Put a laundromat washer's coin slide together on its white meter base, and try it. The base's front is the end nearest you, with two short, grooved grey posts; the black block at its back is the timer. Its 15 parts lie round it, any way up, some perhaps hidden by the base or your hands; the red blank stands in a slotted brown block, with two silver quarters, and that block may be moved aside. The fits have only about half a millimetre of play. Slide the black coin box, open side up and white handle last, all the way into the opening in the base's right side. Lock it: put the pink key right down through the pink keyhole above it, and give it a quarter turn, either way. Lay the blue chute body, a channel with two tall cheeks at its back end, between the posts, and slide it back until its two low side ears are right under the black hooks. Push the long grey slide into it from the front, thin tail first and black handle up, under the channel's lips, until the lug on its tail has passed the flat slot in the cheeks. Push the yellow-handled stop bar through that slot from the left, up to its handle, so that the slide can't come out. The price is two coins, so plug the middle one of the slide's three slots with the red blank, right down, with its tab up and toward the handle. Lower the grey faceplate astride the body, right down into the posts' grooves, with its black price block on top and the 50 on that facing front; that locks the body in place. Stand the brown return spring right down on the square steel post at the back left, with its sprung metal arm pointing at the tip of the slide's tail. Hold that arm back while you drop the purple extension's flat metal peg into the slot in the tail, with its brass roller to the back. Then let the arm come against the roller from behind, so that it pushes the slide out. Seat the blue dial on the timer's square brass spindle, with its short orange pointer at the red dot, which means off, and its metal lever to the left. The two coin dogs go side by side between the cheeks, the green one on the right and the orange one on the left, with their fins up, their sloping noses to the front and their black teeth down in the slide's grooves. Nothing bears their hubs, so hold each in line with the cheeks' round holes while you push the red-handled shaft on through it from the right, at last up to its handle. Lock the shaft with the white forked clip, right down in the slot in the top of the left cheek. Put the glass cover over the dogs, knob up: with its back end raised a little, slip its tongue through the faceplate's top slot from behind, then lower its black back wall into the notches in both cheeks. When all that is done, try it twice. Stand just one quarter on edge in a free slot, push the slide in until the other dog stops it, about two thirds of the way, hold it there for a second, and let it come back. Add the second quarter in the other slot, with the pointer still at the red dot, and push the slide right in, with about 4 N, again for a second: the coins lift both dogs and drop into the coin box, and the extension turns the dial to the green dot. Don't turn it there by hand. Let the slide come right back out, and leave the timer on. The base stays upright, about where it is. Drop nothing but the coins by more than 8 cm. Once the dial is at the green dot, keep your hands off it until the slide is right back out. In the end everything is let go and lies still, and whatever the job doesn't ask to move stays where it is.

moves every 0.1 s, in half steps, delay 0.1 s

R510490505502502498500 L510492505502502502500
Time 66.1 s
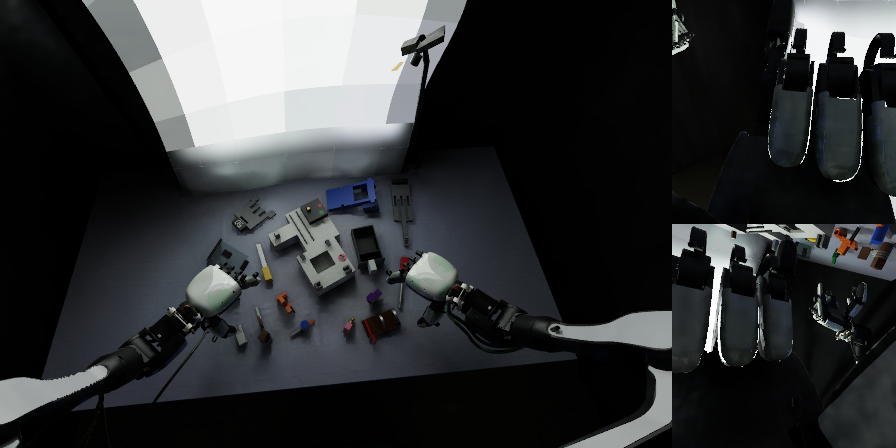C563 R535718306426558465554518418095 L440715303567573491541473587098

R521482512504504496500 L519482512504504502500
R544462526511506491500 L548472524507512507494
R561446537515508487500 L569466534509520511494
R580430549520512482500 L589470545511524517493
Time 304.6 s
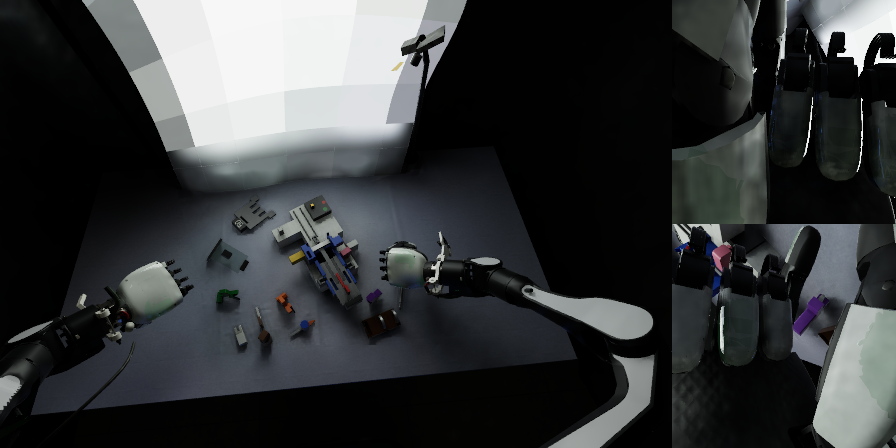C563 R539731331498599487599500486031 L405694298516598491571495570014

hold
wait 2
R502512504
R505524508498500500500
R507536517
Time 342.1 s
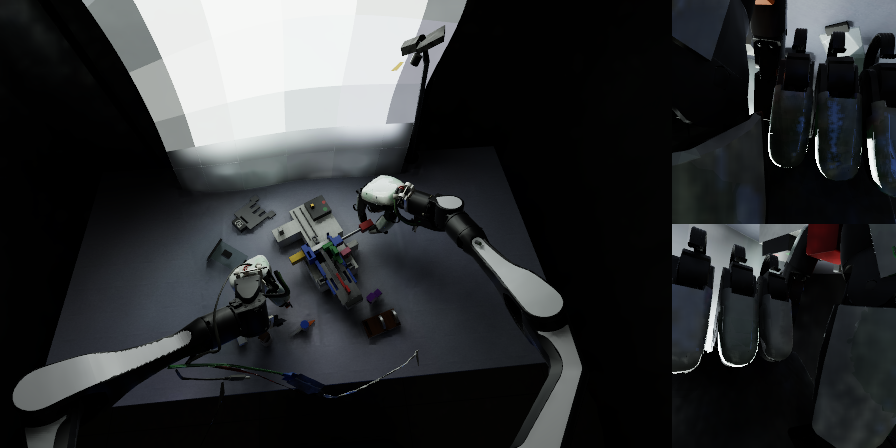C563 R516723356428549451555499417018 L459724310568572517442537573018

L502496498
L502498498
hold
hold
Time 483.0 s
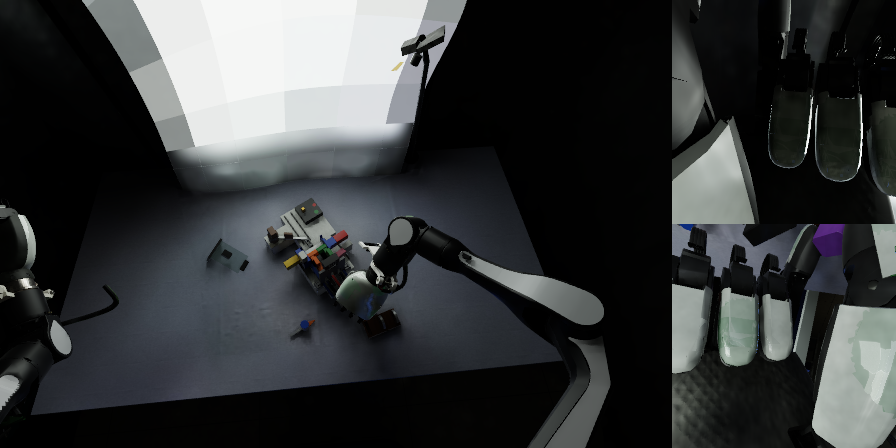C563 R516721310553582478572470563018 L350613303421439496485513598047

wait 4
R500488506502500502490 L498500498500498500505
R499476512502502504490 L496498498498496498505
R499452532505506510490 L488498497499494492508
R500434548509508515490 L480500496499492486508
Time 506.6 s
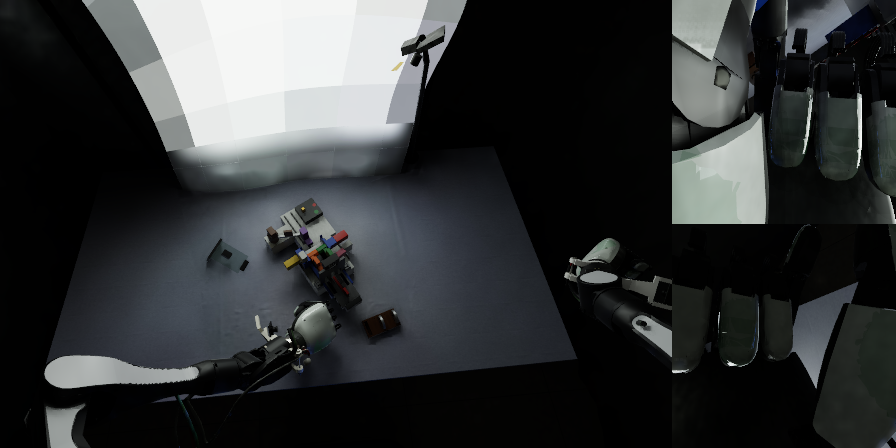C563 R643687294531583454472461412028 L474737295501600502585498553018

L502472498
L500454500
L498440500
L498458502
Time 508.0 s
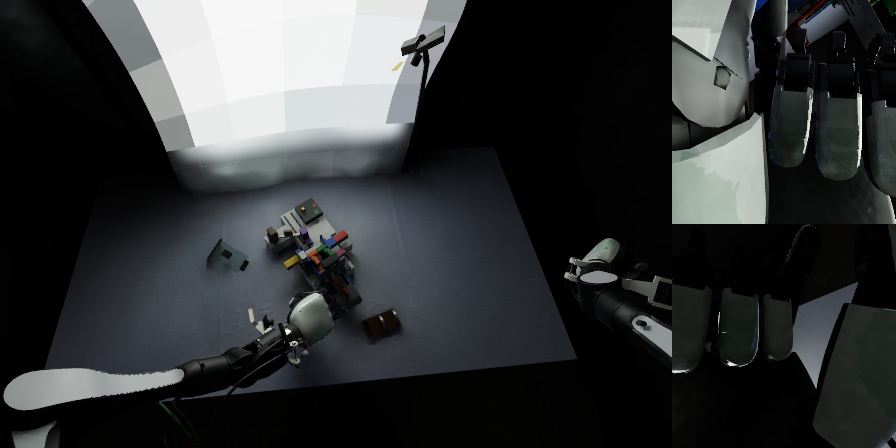C563 R643687294531583454472461412028 L472722300505600506581493559018

L442434590521470488490
L438436597523470486490
L440436597526472482490
L444434596528478478490
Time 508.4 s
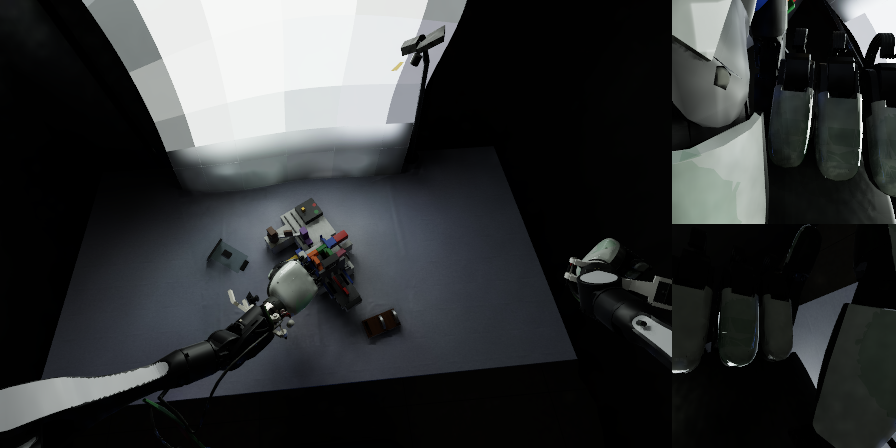C563 R643687294531583454472461412028 L462711317515597520566475571018

L448430596532482477490
L458424593534492475490
L473420586535502471490
L496420570532520473490
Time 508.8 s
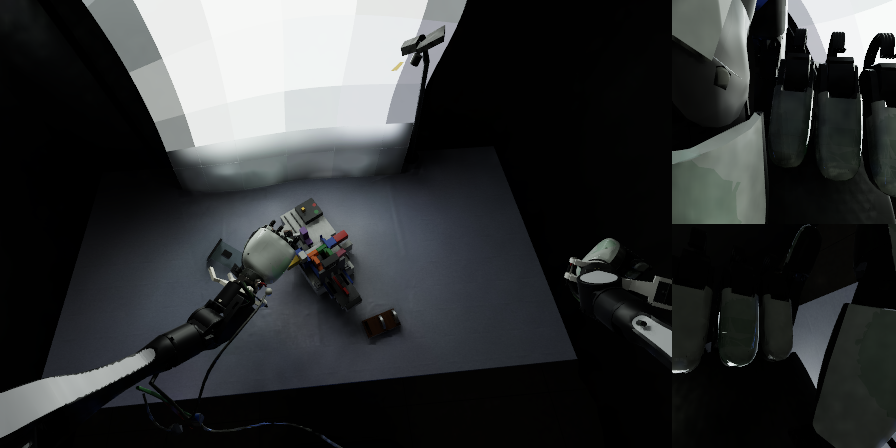C563 R643687294531583454472461412028 L456697334533586538553449568018

L515424557530532474490
L539446535521546486490
L559464519513554493490
L568494508501556508490
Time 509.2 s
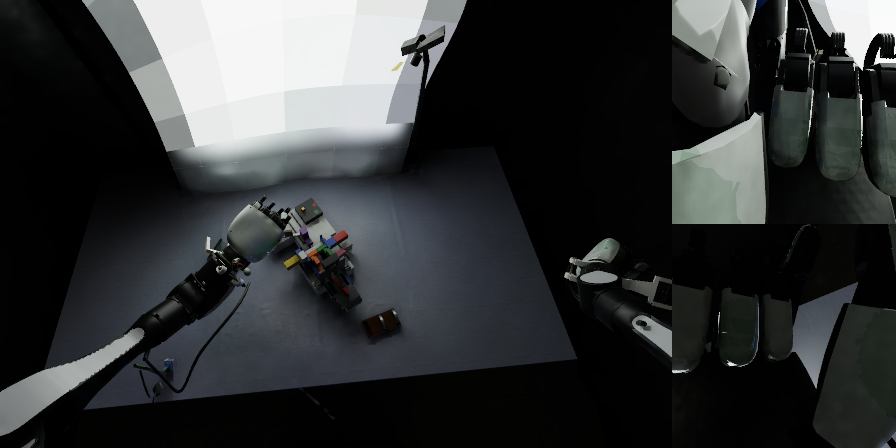C563 R643687294531583454472461412028 L461687340555575535558435549018

L574514502494554520490
L565532509489546533490
L557538517487538539490
L537536541488520547490
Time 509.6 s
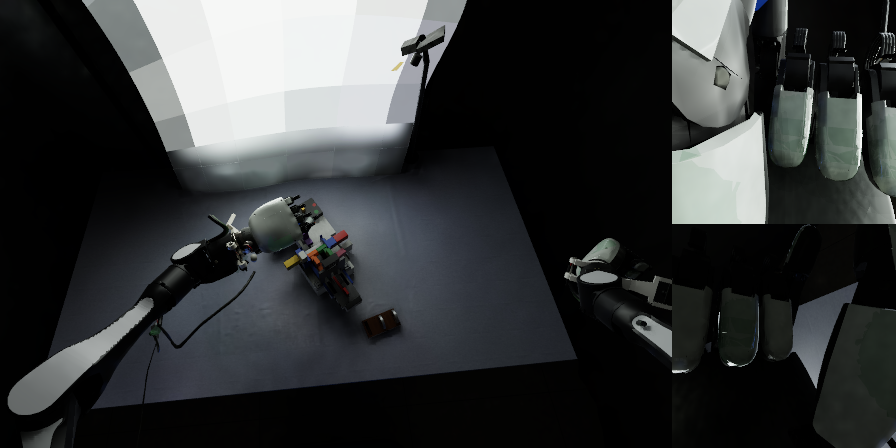C563 R643687294531583454472461412028 L474690339554584507579447530018

L523530558488508549490
L507520581492492549490
L496514596496482548490
L490528597503474542490
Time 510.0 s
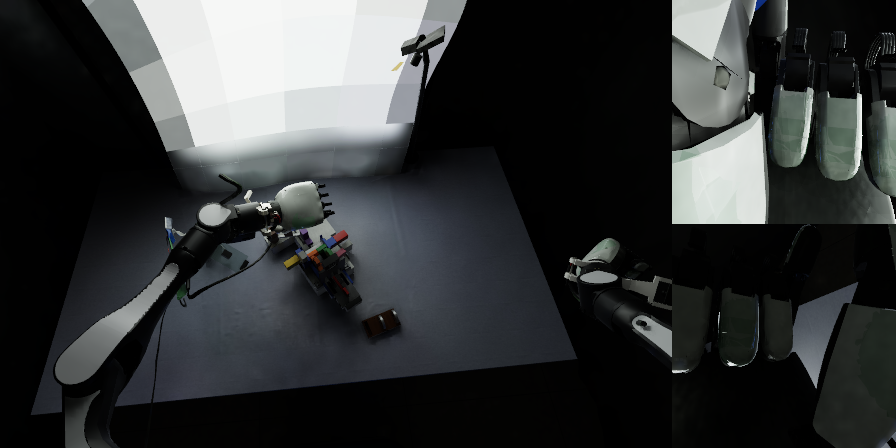C563 R643687294531583454472461412028 L476697352521598494592482536018

L488546593505472537490
L488570569504474526490
L492584551502478518490
L496584528501486510490
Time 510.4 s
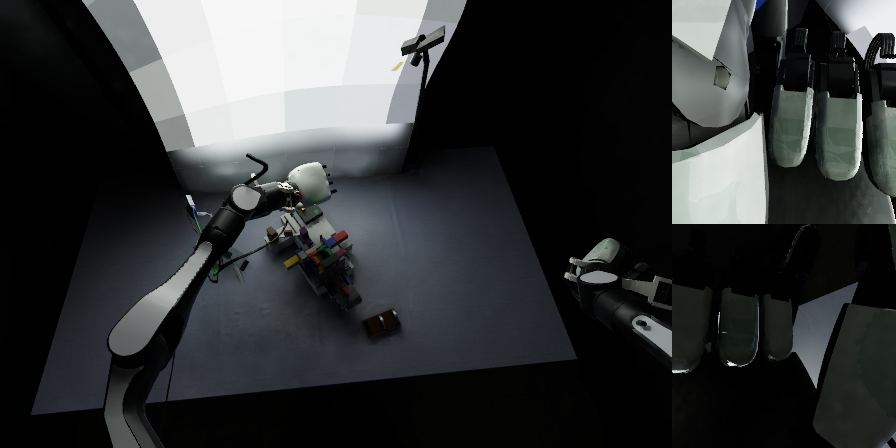C563 R643687294531583454472461412028 L472706366504600499586497551018

L499576516501490506490
L504542504
L504514500
L504500500
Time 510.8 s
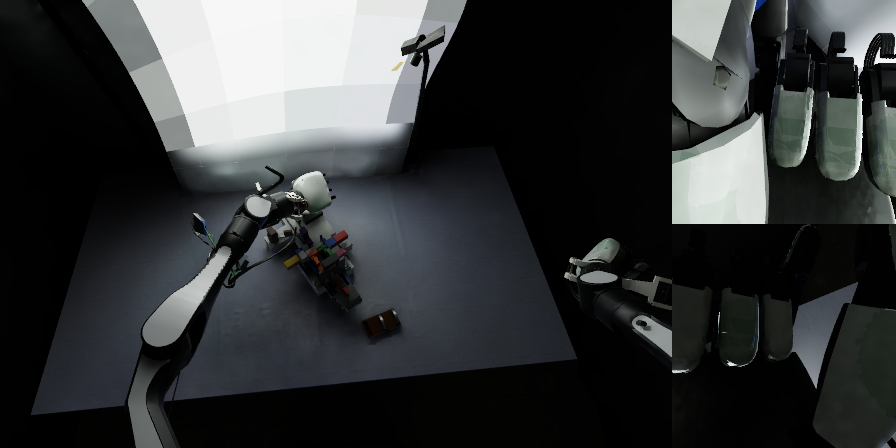C563 R643687294531583454472461412028 L471718369499600500583500556018

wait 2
L496498502
L494496503502500496490
L498500502
L504502498
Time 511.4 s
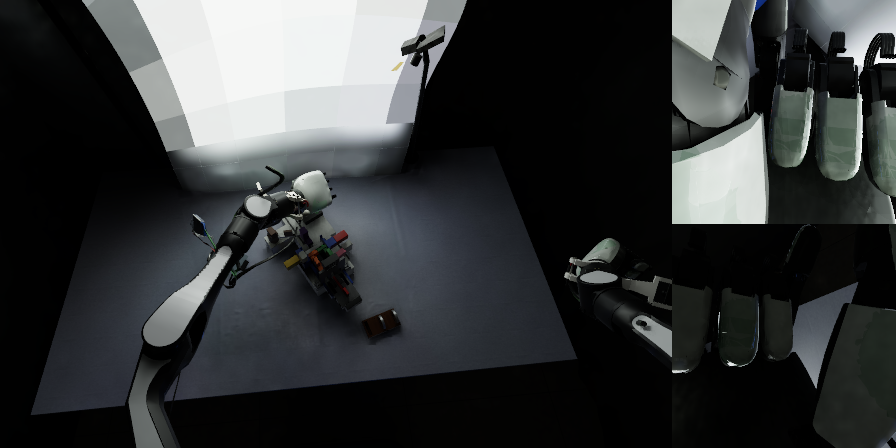C563 R643687294531583454472461412028 L471717370501600501583499556018

L502506498
L502508500
L500510500
L500510500
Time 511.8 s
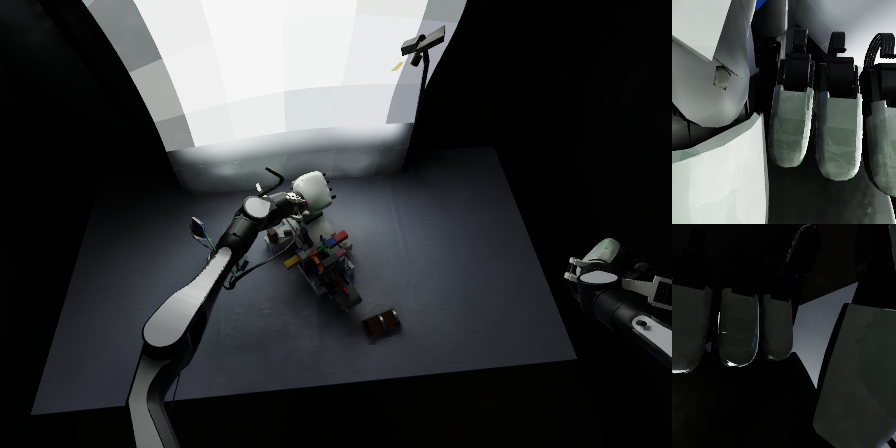C563 R643687294531583454472461412028 L471719369501600501583498556018

L502506498
hold
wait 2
L500502500
L500504500
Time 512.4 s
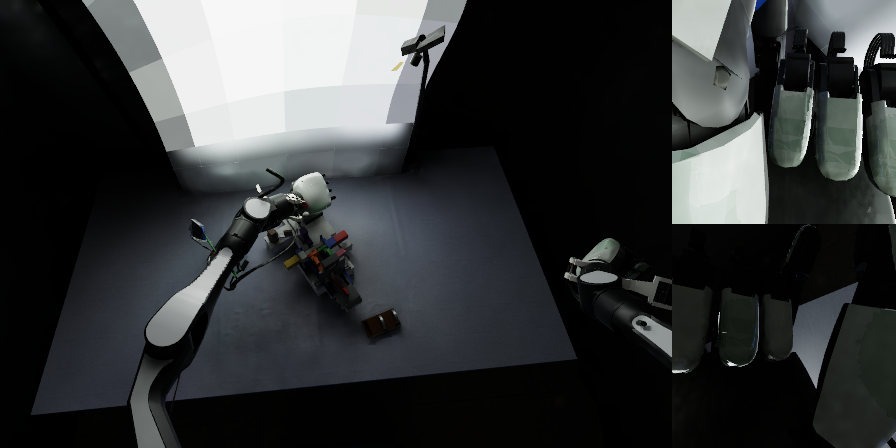C563 R643687294531583454472461412028 L471719369501600501583498556018

L502510500
L502512500
L504514500
L502512500
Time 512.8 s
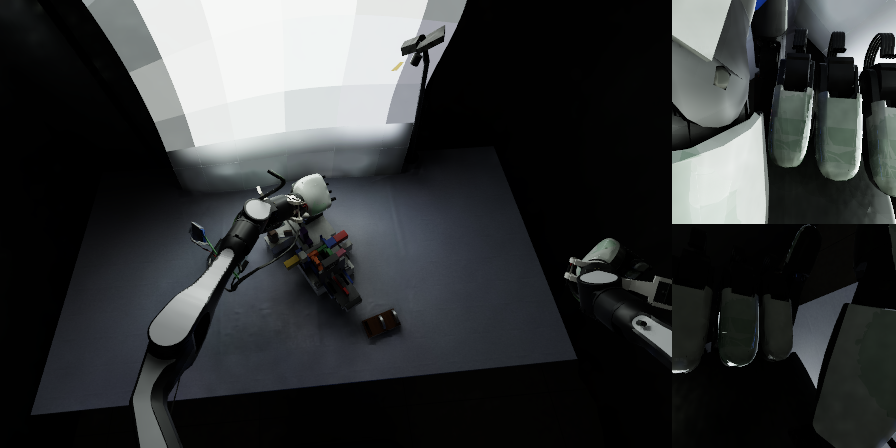C563 R643687294531583454472461412028 L471722370501600501583498556018

L502508500
L504506498
L504506498
L504506498
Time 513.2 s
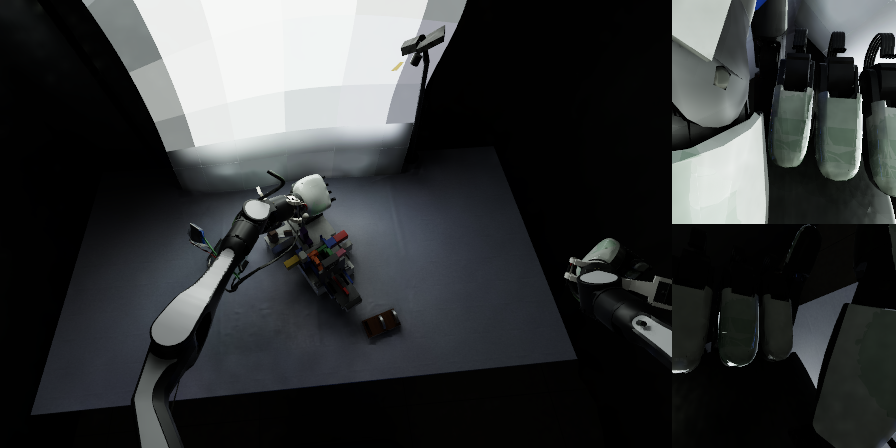C563 R643687294531583454472461412028 L471722370502600501583498556018

L504506498
L504506498
L504506498
L502506498
L502506498
L504506498
L504506498
L502506498
L502506498
L502506498500502500520
L504506498500502500520
L502506498500500502516
L502500498498500500509
L498500498498500500507
